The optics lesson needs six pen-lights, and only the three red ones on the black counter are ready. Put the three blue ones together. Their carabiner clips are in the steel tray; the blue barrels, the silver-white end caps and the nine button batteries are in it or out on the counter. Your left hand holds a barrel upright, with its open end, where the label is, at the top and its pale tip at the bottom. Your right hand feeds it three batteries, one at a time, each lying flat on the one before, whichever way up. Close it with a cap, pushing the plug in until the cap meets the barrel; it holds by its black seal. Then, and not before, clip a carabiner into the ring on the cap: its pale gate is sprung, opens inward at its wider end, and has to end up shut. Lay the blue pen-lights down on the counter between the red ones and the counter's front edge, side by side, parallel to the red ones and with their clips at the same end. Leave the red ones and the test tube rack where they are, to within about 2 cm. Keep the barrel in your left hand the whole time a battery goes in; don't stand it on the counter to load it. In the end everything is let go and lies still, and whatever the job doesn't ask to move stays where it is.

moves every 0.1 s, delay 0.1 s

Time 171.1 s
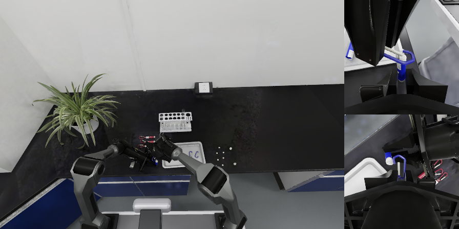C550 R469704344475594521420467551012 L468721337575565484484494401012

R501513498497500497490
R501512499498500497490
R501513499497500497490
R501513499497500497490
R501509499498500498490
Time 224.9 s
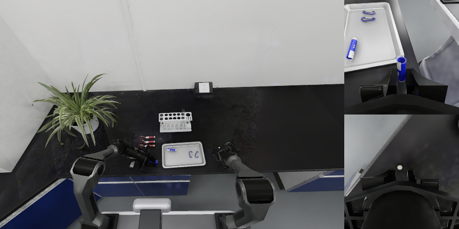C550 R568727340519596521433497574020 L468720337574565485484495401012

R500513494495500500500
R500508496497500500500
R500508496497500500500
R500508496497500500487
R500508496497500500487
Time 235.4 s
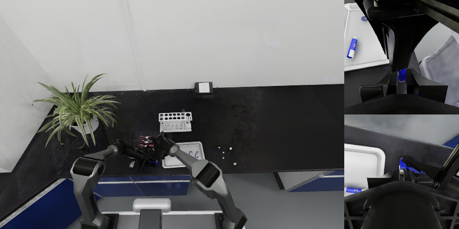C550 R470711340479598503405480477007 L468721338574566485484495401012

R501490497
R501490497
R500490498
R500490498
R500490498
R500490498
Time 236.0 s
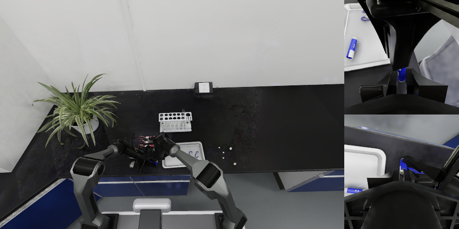C550 R471711340479598503405480477007 L468721337574566485484495401012

R499491499
R499492500
R499494500
R499497500
hold
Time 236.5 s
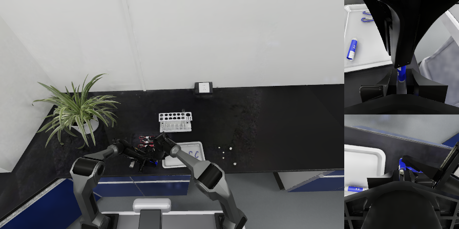C550 R471709339478597504405479477007 L468720337574565485484495401012

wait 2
R500503500500499499500
R500506500
R500506500499499499500
R500508500
R501511500498499498500
R501511500
R501510500
R501508500
R500506500
R500505500
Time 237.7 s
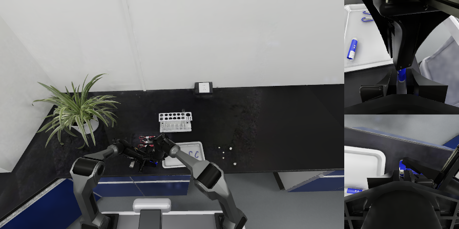C550 R470710339479598503405480476007 L468720338574565485484496401012

R498502502
R497501504500500500500
R498501503
R499500502
hold
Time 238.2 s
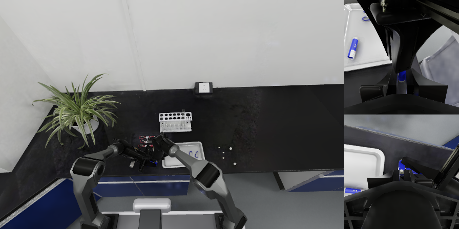C550 R470711340479598502405480476007 L468721338574566485484496401012

hold
hold
R500500501500500500508
R500500501500500500508
R500500501500501500505
hold
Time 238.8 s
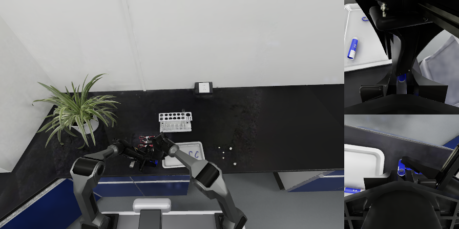C550 R470711340479598502405480476014 L468720338574565485484496401012

hold
R500498501
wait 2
R500492500502500502500
R500485500503500503500
R506483505504499503500
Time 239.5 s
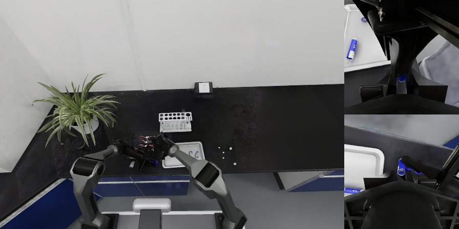C550 R469711340479598502405480476014 L468720337574565485484495401012

R512483510504499503500
R522489518505498501500
R528494524505496500500
R532498527505495499500
R534499529505494499500
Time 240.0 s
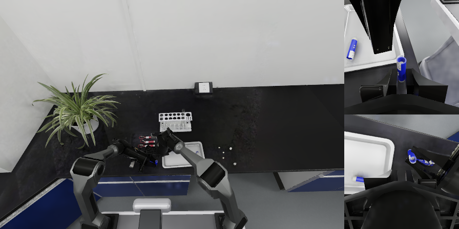C550 R476706346477597506406479474014 L468720337574565485484495401012

R530499524505495499500
R531500523505495499500
R532500523505494498500
R534500523506494498500
R536501523506494498500
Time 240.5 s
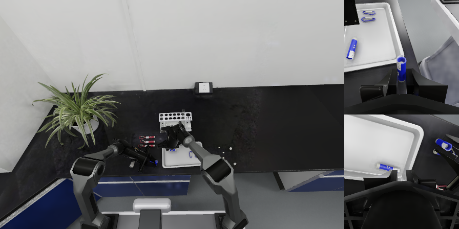C550 R488707355478597508407482469014 L468720337574565485484495401012

R538501522505494497500
R538501521505494497500
R539502519505494497500
R540503518505493497500
R539502517505493497500
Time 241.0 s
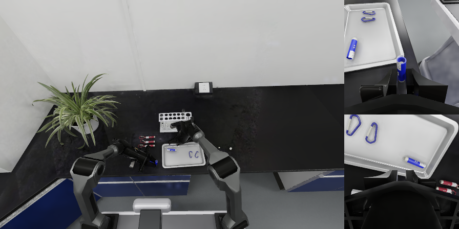C550 R505708364480597512409486461014 L468720337574565485484495401012

R540502516504493497500
R541502515504494497500
R541502513504494496500
R542503511504494496500
R542503510504493496500
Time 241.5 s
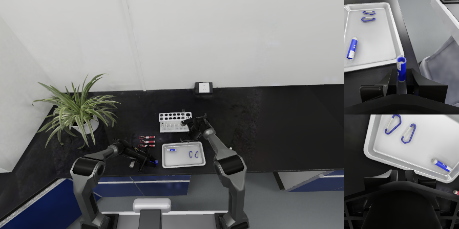C550 R522709371483598514411491454014 L468720337574565485484495401012

R542503509504494496500
R542503507503494496500
R543503506503494496500
R542503505503493496500
R543504503503493496500
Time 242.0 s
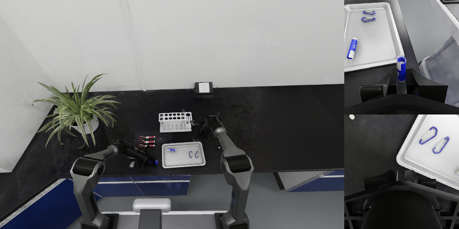C550 R539711374486598515415496448014 L468720337574565485484495401012

R543504501503493496500
R542505500502494496500
R542505498502494496500
R543505497502493496500
R542505496502493496500
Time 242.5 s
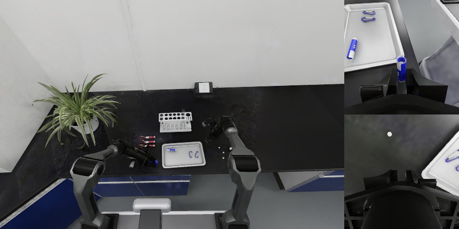C550 R557712375488598517418500442014 L468720337574565485484495401012

R542505494501493496500
R542506492501493496500
R539506491501494496500
R534506491500494496500
R528505492500495497500
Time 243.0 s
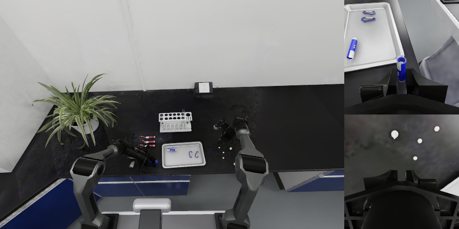C550 R574714373491598517423504436014 L468720337574565485484495401012

R523505492500495497500
R518505493500496498500
R512505494500497498500
R509506495
R508507495499498499500
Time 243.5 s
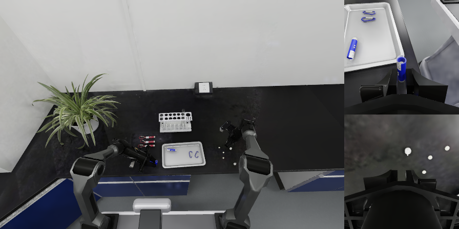C550 R583715371493598517426506433014 L468720337574565485484495401012

R508507495
R508507495
R508509495498498499500
R507510495498498499500
R504509495498498500500
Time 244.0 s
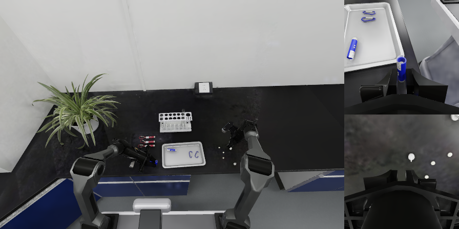C550 R586716370494598517427507432014 L468720337574565485484495401012

R502508496
R501508496
R500508497
R499508497
R499506497
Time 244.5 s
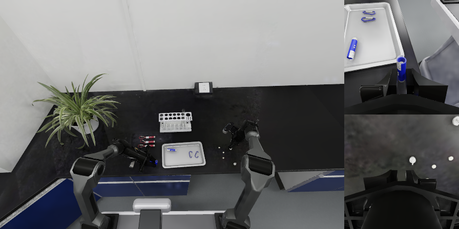C550 R587717369494598516428507431014 L468720337574565485484495401012

R499503498
hold
hold
hold
R497506496497500501500
R494510493495500501500
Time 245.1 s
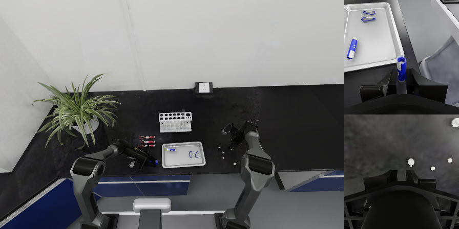C550 R587718369493599515428506431014 L468720337574565485484495401012

R493512490494500502500
R493510491494500502500
R494508493496500501500
R495508495
R496509496
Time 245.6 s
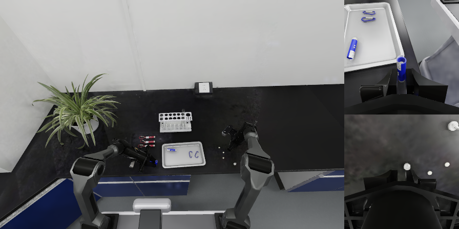C550 R586721367492599512428502431014 L468720337574565485484495401012

R496509497
R496509499
R496508499
R496505499
R496502499
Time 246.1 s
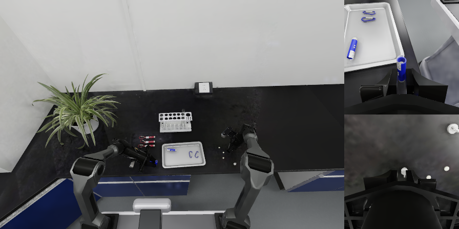C550 R586725365492599510428501431014 L468720337574565485484495401012

R496501500
R496500500
R496500500
R497500500
R498500499499500500486
R499500499499500500486
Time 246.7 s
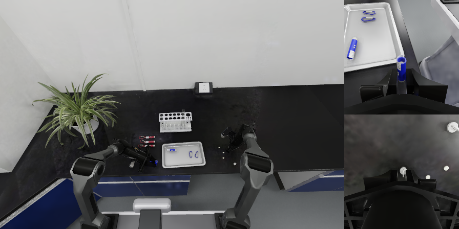C550 R585725365492599510428501431009 L468720337574565485484495401012

hold
hold
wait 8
R499489501502500500498
R497478503505500499498
R484473507506500499498
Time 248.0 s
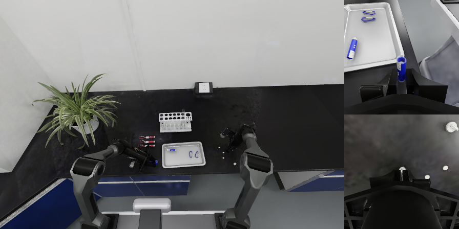C550 R585725365492599509428501431002 L468720337574565485484495401012

R472470511507500500498
R473477509506500500498
R470481509505500501498
R466483510504500502498
R463484510504501502498
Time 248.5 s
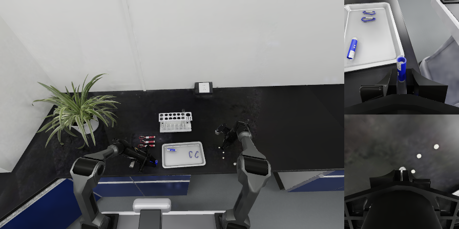C550 R575717368492599514429505430002 L468720337574565485484495401012

R459483509504500503498
R457482509505500503498
R458483508505501504498
R457484507504501504498
R456484506504501504498
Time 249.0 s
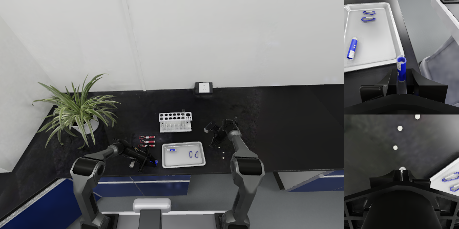C550 R558714370490598515430504429002 L468720337574565485484495401012

R456484505504501504498
R456485503504501505498
R455485502503501505498
R456485501503501505498
R455485499503501505498
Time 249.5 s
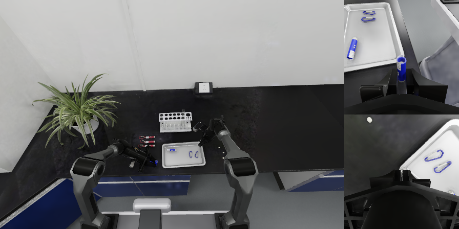C550 R541711370487598515430502429002 L468720337574565485484495401012

R455486497503500505498
R456486496503500505498
R456485495503500506498
R456485493502501506498
R457485493502501506498
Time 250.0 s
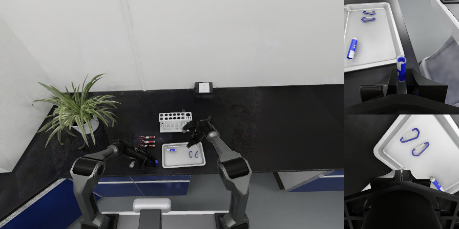C550 R524710367483598514431499428002 L468720337574565485484495401012

R456485491502501506498
R456486489502501506498
R457486488502500506498
R457486486502500506498
R457485485501500506498
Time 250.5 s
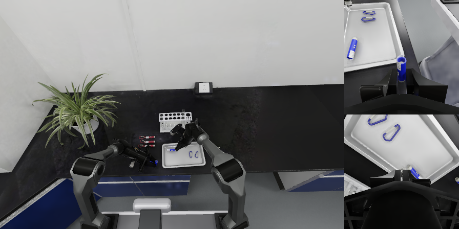C550 R508708362480597513431495427002 L468720337574565485484495401012

R459485485501501506498
R459485483501501507498
R459487482501500507498
R460487482501500506498
R460486481501500506498
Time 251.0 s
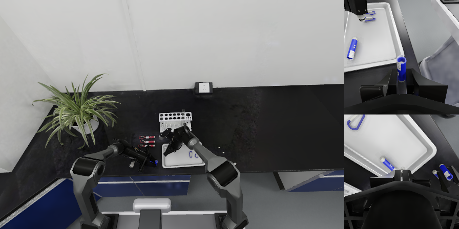C550 R491706353476597510433491426002 L468720337574565485484495401012

R462487480500500506498
R468489483500501506498
R472490486500501505498
R477491489500501505498
R479492491500500505498
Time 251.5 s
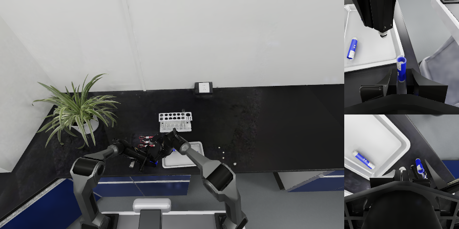C550 R480704344474596508434488426002 L468720337574565485484495401012

R482494493501500504498
R486495496501500504498
R487496498501501504498
R487496500501501504498
R486497500501500504498
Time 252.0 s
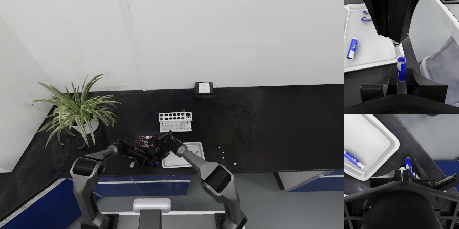C550 R475704340473596506435487426002 L468720337574565485484495401012

R486497500501500504498
R486497500501500504498
R487496501501500504498
R490495502501500504498
R492494502502501504498
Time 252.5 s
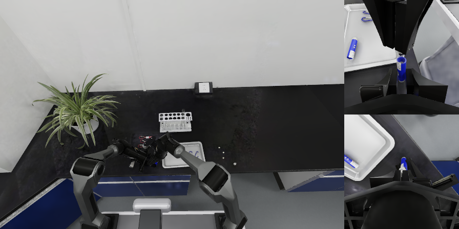C550 R472706339473596505436486425002 L468720337574565485484495401012

R493493502502501504498
R494493502502501504498
R494493503502501504498
R494493503502501504498
R495494503502501503498
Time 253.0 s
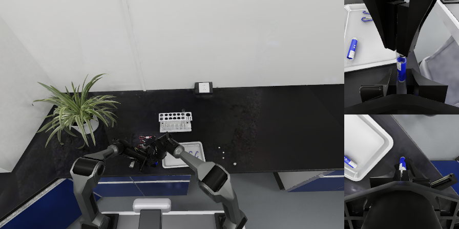C550 R471706339473596505435486425002 L468720337574565485484495401012

R496494503501500503498
R497495502
R498495502
R500496502
R501497502
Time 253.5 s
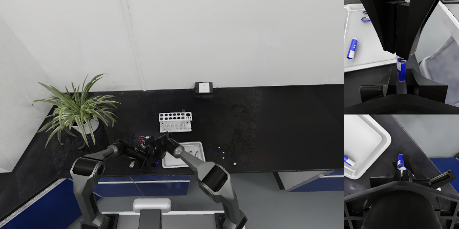C550 R470705339470595506435484425002 L468720337574565485484495401012

R501498502
hold
hold
hold
hold
